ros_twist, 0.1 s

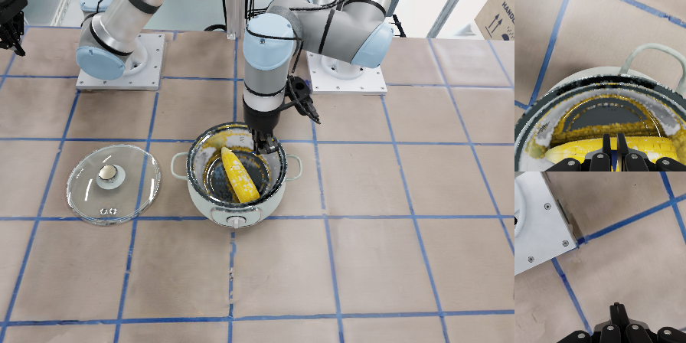R 152 -563 176, 0 0 -100, 93 -37 0, 3. L 441 54 159, 1 2 -100, 93 37 1, 10. Camera 867 0 804, -49 6 -87, 3 100 6

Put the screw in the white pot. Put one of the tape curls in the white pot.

right_twist: {linear: {x: 0.222, y: 0.164, z: 0.027}, angular: {x: 0.00, y: 0.00, z: 0.46}}
right_gripper: {position: 0.000}
left_twist: {linear: {x: -0.001, y: 0.000, z: -0.115}, angular: {x: 0.00, y: 0.00, z: 0.00}}
left_gripper: {position: 0.000}
